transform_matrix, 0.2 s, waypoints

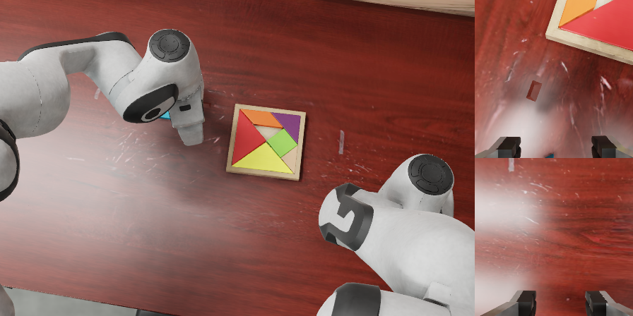R 413 -296 102, 0 0 -100, 8 -100 0, 39. L 588 140 57, 4 -3 -100, -92 -38 -2, 55. Camera 91 -64 1226, 33 6 -94, 19 -98 0
right matrix: 0.997 0.082 0.001 0.413 0.082 -0.997 0.001 -0.296 0.001 -0.001 -1.000 0.102; gripper: 0.039
left matrix: 0.380 -0.924 0.036 0.588 -0.924 -0.381 -0.031 0.140 0.042 -0.022 -0.999 0.057; gripper: 0.055

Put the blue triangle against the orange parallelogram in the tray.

right matrix: 0.997 0.082 0.000 0.413 0.082 -0.997 0.003 -0.296 0.000 -0.003 -1.000 0.102; gripper: 0.041
left matrix: 0.273 -0.962 -0.002 0.583 -0.962 -0.273 -0.022 0.175 0.021 0.008 -1.000 0.062; gripper: 0.056
